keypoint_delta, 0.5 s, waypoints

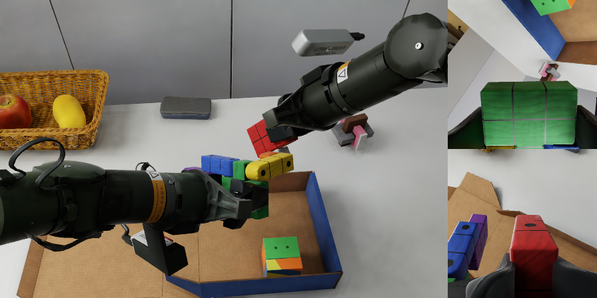R 76 407 406, -55 78 31, 76 31 57, 23. L 20 445 311, 76 52 39, -64 52 57, 71. Camera 652, 0 75 66, 100 0 0

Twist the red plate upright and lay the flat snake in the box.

R500525486530527465512522441 L503518477514486494472554471
